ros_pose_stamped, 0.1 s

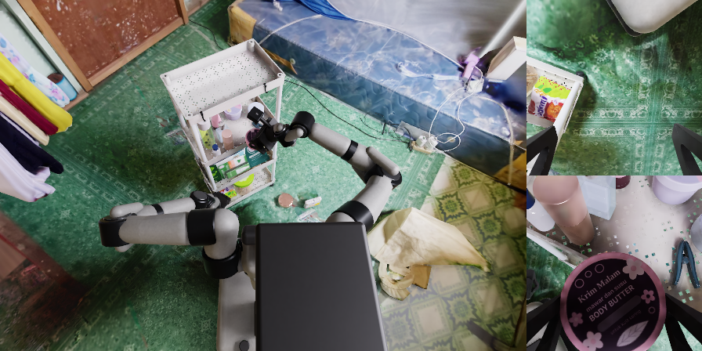R 438 65 631, 34 58 -74, 86 -52 -1, 77. L 245 241 358, 1 3 -100, -83 55 1, 89. Camera -161 43 1494, 46 0 -89, 0 -100 0
right_pose: {position: {x: 0.4380, y: 0.0650, z: 0.6313}, orientation: {x: -0.814, y: -0.458, z: -0.310, w: 0.179}}
right_gripper: {position: 0.0767}
left_pose: {position: {x: 0.2453, y: 0.2406, z: 0.3582}, orientation: {x: -0.473, y: 0.881, z: 0.011, w: 0.011}}
left_gripper: {position: 0.0893}

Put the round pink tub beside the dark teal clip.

right_pose: {position: {x: 0.4684, y: 0.0848, z: 0.6366}, orientation: {x: -0.819, y: -0.443, z: -0.320, w: 0.175}}
right_gripper: {position: 0.0358}
left_pose: {position: {x: 0.2452, y: 0.2404, z: 0.3585}, orientation: {x: -0.473, y: 0.881, z: 0.012, w: 0.011}}
